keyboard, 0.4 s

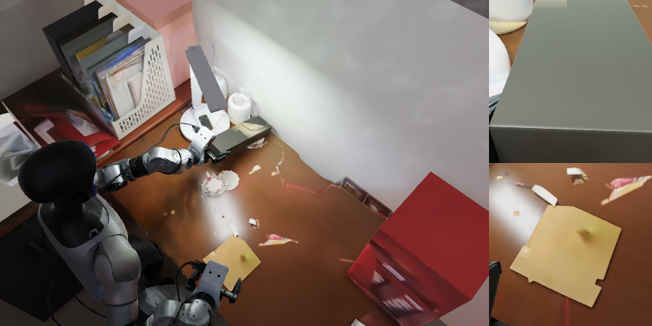R -58 969 313, 29 58 77, 92 6 -39, 82. L -83 1056 749, 65 43 62, 69 1 -72, 69. Camera 1154, 0 84 55, 100 0 0

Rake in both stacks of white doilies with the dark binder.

L> d4 f1 w3 k1 j2 x10
